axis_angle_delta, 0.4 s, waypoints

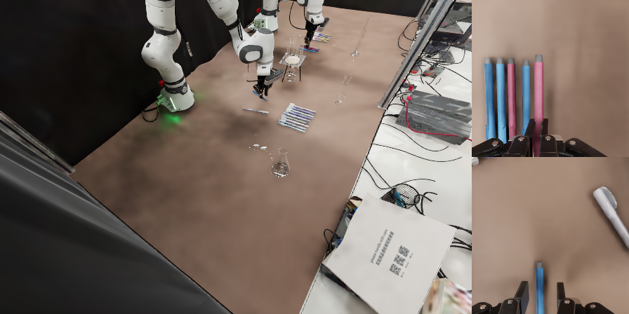R 388 -247 34, 0 -1 -100, -33 -94 1, 32. L 398 353 45, 0 1 -100, 4 -100 -1, 9. Camera 886 -1148 840, -38 45 -81, 82 56 -8

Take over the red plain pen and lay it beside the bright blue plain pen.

right position: 0.5 0.2 -1.7; rotation: 0.69 -0.08 0.72 0.9; gripper: 3.2
left position: -0.2 0.1 -1.4; rotation: -0.86 -0.50 0.06 0.1; gripper: 0.0
